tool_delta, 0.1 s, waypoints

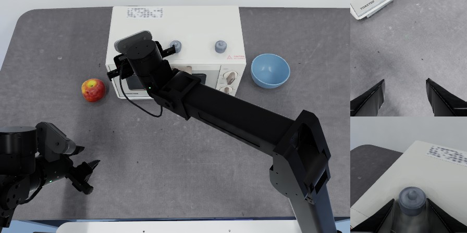R -111 569 467, -40 39 83, 90 -1 44, 37. L -204 611 198, 41 77 49, 77 0 -64, 48. Camera 779, -1 90 44, 100 1 0

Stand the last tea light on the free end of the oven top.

R511499475501500500502 L500500500499500500501
